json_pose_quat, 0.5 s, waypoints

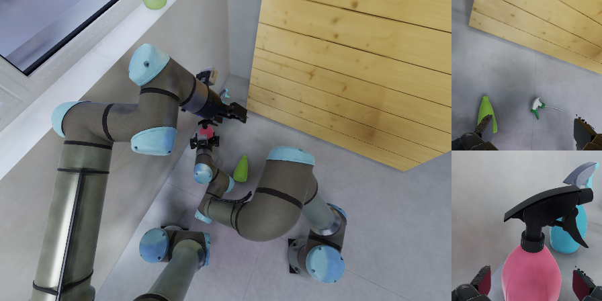R 531 202 115, 87 15 -46, 17 -98 0, 87. L 391 42 472, 22 -51 -83, -25 -85 45, 87. Camera 59 15 965, 41 7 -91, 9 -99 -4
{"right": {"position": [0.531, 0.202, 0.115], "rotation": [0.045, -0.852, -0.075, -0.516], "gripper": 0.087}, "left": {"position": [0.391, 0.042, 0.472], "rotation": [0.253, 0.953, -0.096, 0.139], "gripper": 0.087}}

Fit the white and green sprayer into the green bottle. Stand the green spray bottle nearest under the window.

{"right": {"position": [0.517, 0.189, 0.119], "rotation": [0.089, -0.883, -0.002, -0.461], "gripper": 0.088}, "left": {"position": [0.390, 0.042, 0.472]}}
